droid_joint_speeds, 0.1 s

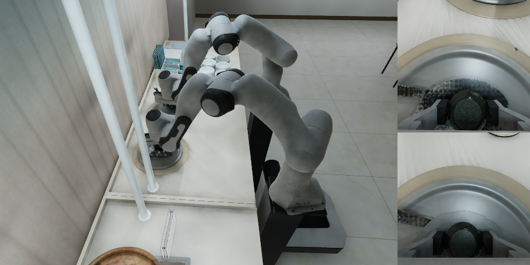R joints 22 56 -20 -107 9 157 143, 590 -350 22, -3 -24 -97, -99 13 0, 44. L joints -28 63 -1 -88 -27 158 120, 603 -2 24, 4 -24 -97, -98 -20 0, 44. Camera 320 915 1031, 5 -71 -70, -100 -7 -1

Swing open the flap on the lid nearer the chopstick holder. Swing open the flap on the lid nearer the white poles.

[-0.42, -0.29, 0.38, -0.13, 0.21, 0.04, -0.43, 0.46, -0.22, -0.19, 0.27, -0.13, 0.12, -0.19, -0.25, 0.48]
